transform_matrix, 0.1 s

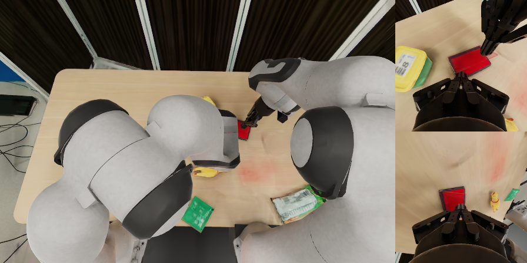R 439 -210 67, -25 43 -87, -89 26 38, 1. L 429 -120 31, 34 -43 -83, -68 -73 10, 1. Camera 77 -16 898, 37 0 -93, 2 -100 1
right matrix: -0.382 -0.891 -0.246 0.439 -0.868 0.255 0.426 -0.210 -0.316 0.377 -0.871 0.067; gripper: 0.001
left matrix: 0.647 -0.680 0.344 0.429 -0.534 -0.727 -0.433 -0.120 0.545 0.096 -0.833 0.031; gripper: 0.001

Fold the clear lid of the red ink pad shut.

right matrix: -0.382 -0.891 -0.247 0.434 -0.868 0.254 0.426 -0.208 -0.317 0.377 -0.870 0.057; gripper: 0.000
left matrix: 0.648 -0.680 0.343 0.417 -0.535 -0.727 -0.430 -0.105 0.542 0.095 -0.835 0.036; gripper: 0.000
